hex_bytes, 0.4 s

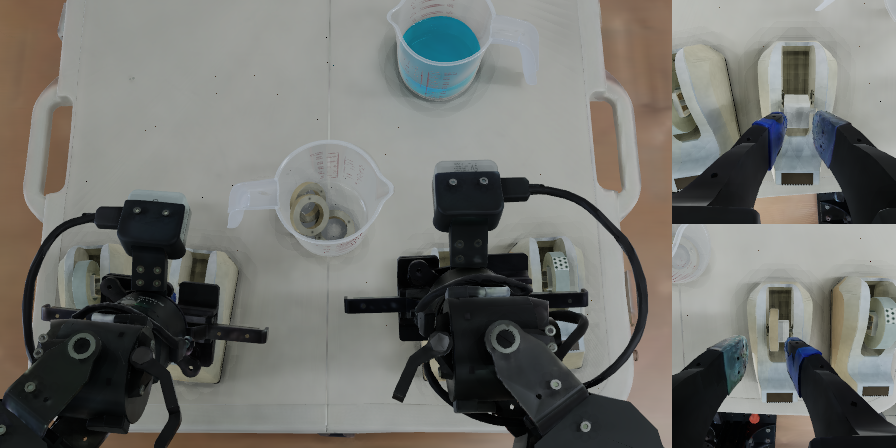R 74 635 145, -1 91 42, 100 0 3, 23. L -144 662 134, 5 91 41, 99 0 -11, 18. Camera 733, -3 96 29, 100 3 0

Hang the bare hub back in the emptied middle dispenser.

800800800800800800C277D580683C8268027DEFFF
